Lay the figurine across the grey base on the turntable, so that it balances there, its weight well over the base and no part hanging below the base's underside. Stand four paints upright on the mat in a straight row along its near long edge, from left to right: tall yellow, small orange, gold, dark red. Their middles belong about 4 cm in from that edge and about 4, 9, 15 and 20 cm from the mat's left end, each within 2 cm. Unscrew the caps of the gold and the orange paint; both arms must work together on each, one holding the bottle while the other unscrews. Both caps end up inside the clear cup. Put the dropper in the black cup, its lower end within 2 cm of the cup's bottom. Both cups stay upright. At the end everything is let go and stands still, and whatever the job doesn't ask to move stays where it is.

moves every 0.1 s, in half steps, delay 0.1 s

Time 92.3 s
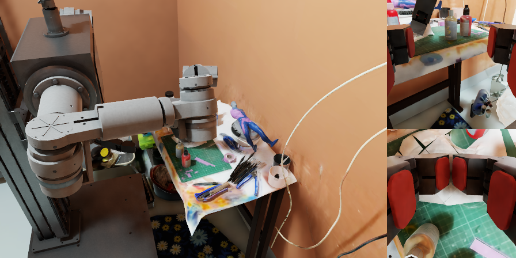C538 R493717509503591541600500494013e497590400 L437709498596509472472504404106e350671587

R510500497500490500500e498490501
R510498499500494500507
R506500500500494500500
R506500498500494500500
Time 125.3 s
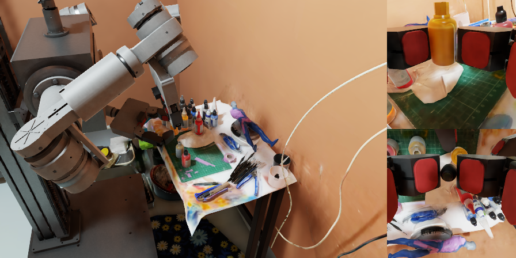C538 R477681495513595527465479591003e473552403 L480704501592507462462534414002e375665604

R572490463506536505498e493470463 L501510496493504504498
R571498472508536504498 L500520492484508509498
R566502476508534504498 L501528489478510511498
R567502473506534505498 L502532487477512513498
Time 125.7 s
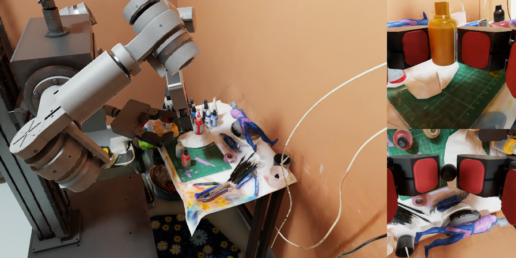C538 R492680488517595528490474596003e474548395 L480707501591508458458525413002e376664605

R567502473506536505498 L502532487479510513498
R567504473506536505498e499494490 L503528489480508510498
R567504473506536505498e498496492 L505524490487506506498
R568502475506536505498 L508520491493504504498
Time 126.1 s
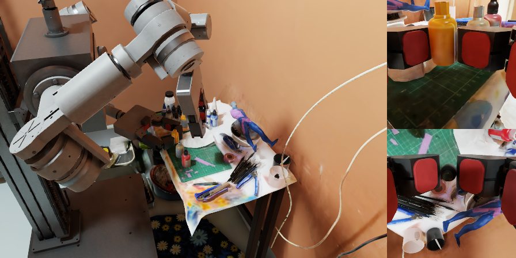C538 R506681482520594526516470594003e475547392 L480714499587509451450508414002e381663606

R566502476506536505498 L508520491
R567504473506536505498 L510520493
R570506470506534505498 L505510496500500500540
R574508469506534505498 L498504501498500501540
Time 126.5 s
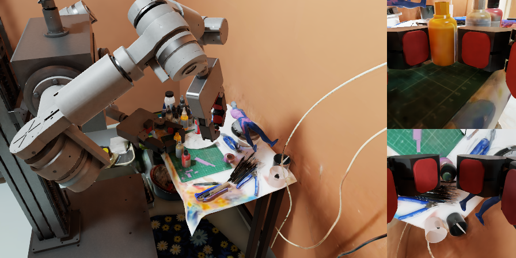C538 R521681477524594524541467585003e477548390 L483716497586508449449506414011e384664604

R581512463506536505498e512512498 L495502504498500501540
R586516459506536505498e516516499 L494502508498500501515
R589522456504532505498 L494500506
R590526451504528505498 L494500508500500500505
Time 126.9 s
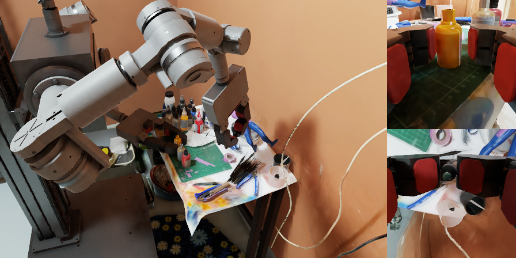C538 R539684469527594521563466570003e481552389 L482717497586507449449506414058e383664605

R588530448503522503498 L494494508501500502506
R587534448501518504498 L495488506
R585534449502518506498 L492484507
R584536447502518506498 L486480509
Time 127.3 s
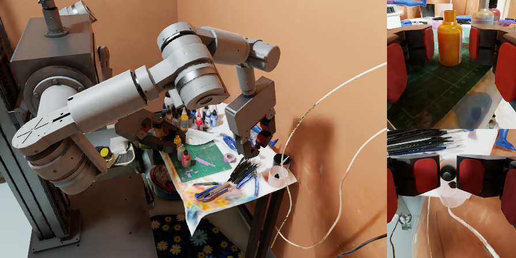C538 R559690458528594519575467557003e490561387 L480716499586509449448505415055e382662607

R571534457501514504498e526548504 L472482517500500500507
R554534471501510502498e518544511 L460484525499500498506
R534532489 L441480520500496500540
R525534499 L427472514500492500540
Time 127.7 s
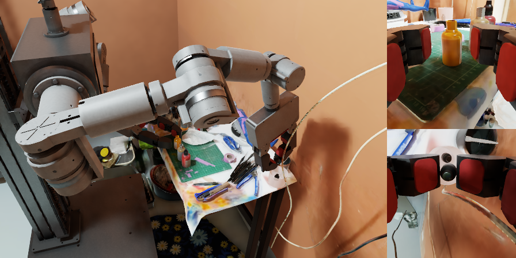C538 R574697450528595517581468550003e495571387 L473712503586508450449506414080e377660610

R518536505 L423470495500488500513
R514538506 L424468477500484500500e456534459
R506520505501502502526 L435472474499486503500e463536455
R501502502501502502526 L447478479499488503500
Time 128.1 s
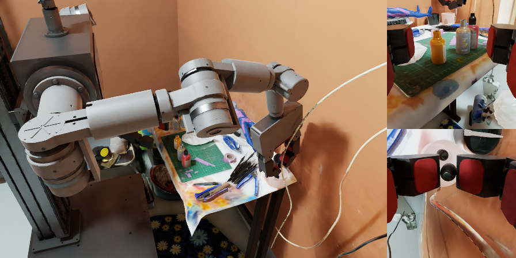C538 R577704450527595516581469549007e498578389 L457705500590508457457506410106e367663606

R498496501500500500519 L474490489498492501500
R500494500500500500506 L495498497
R502488499
R500484500
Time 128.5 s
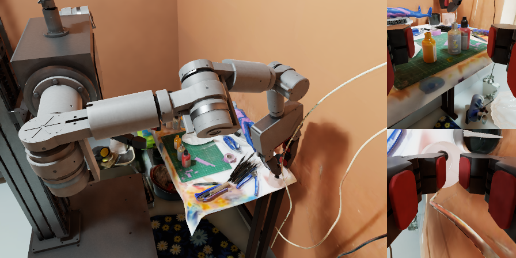C538 R577703450527595516581469549033e498578389 L451703497592509461461504408106e363667601

R486472494
R476458489
R458446486504500499540
R441442487510502497540
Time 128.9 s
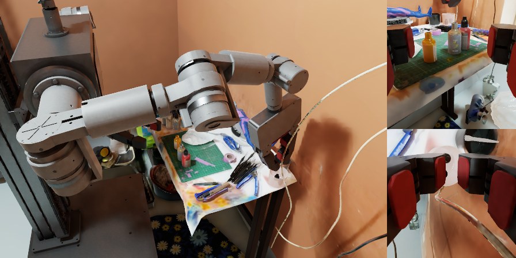C538 R573696450526595517581468549041e495571386 L451703498592509461461504408106e363667601

R432446492514504498540
R428452497516504499540e453418435
R437462501516504499521e456436447
R450468501514504498506
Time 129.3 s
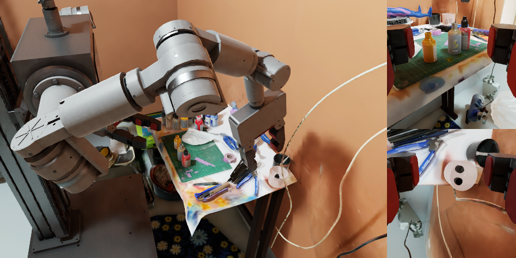C538 R557686448527593526582463544103e488554373 L451703498592509461461504408106e363667601

R475482499508502498500
R496494499
R504498501
hold
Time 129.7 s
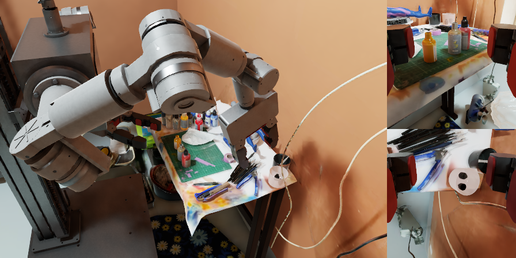C538 R552683449528591530582461541106e484548367 L451703498592509461461504408106e363667601

hold
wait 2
R495498489503500501500 L502478479
R490498480 L503454457
R487498473505498503500 L524452434501504502500
